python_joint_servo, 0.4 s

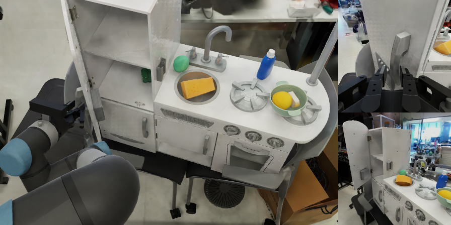R joints -146 -50 102 -195 -132 27, 616 373 244, 86 -23 -45, -25 -97 0, 24. Camera -8 61 1138, 57 3 -82, 6 -100 0
arm.servo_j([-2.555, -0.872, 1.784, -3.395, -2.300, 0.470])
arm.gripper.move(0.024)

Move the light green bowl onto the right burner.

arm.servo_j([-2.481, -0.827, 1.652, -3.176, -2.450, 0.662])
